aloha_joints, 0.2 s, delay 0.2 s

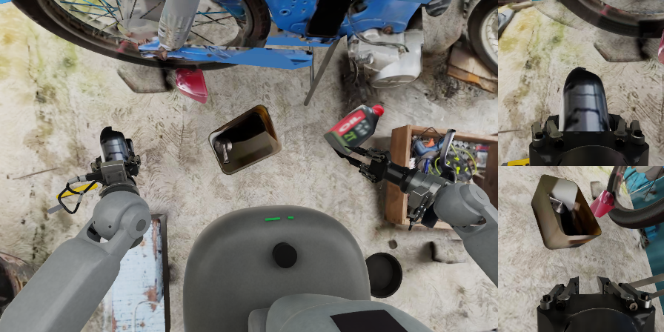R joints -76 28 10 109 -15 4 -27, 379 -192 243, 46 58 -67, 81 2 58, 27. L joints 82 -24 -14 -112 -83 26 -51, 367 455 215, 46 31 -83, 21 -95 -24, 68. Camera 298 201 1021, 5 -13 -99, 0 -99 13
[1.434, -0.422, -0.243, -1.959, -1.457, 0.449, -0.892, 0.70, -1.325, 0.496, 0.183, 1.908, -0.270, 0.068, -0.465, 0.28]

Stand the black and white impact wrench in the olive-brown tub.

[1.061, -0.549, 0.030, -2.046, -1.422, 0.699, -1.105, 0.28, -1.325, 0.496, 0.183, 1.908, -0.270, 0.068, -0.465, 0.29]
